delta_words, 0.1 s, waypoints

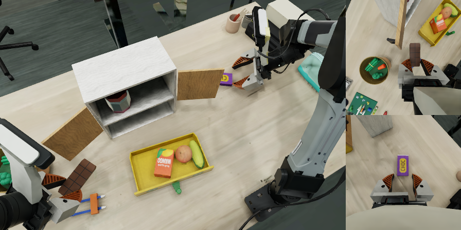R 233 622 484, -68 73 9, 11 -1 99, 73. L -255 536 74, 25 89 37, 83 0 -56, 42. Camera 659, 0 89 46, 100 0 0

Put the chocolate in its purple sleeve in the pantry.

R left 5 up 2 near 1 tipnear 1 tipleft 1 open 1 L right 0 ccw 1 close 16
